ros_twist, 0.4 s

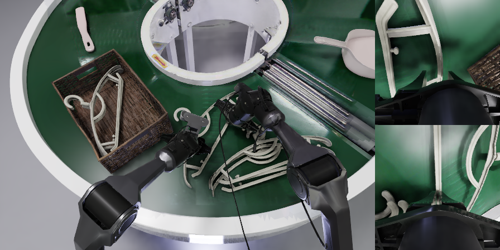R 479 -72 30, 25 25 -93, 47 81 35, 6. L 395 66 40, 54 5 -84, 26 94 22, 34. Camera 3 10 879, 48 7 -87, 1 -100 -7

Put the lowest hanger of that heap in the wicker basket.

right_twist: {linear: {x: 0.000, y: 0.000, z: 0.000}, angular: {x: 0.00, y: 0.00, z: 0.00}}
right_gripper: {position: 0.006}
left_twist: {linear: {x: 0.001, y: 0.007, z: -0.025}, angular: {x: -0.01, y: 0.00, z: 0.00}}
left_gripper: {position: 0.034}
